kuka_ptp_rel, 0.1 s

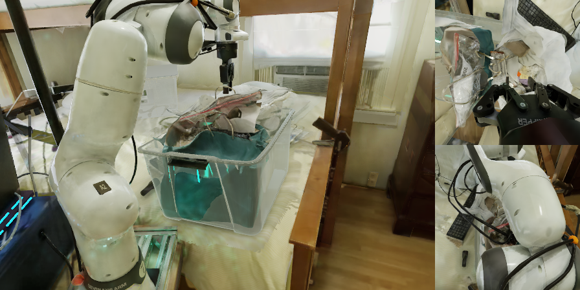R joints 43 25 32 -77 -14 91 86, 588 -259 372, -12 2 -99, 97 -20 -13, 52. Camera -411 -270 657, 89 6 -46, 3 -100 -6

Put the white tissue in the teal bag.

PTP_REL {A1 1.43, A2 2.48, A3 -0.69, A4 2.28, A5 -0.89, A6 -2.39, A7 0.82}
GRIP(52.3)
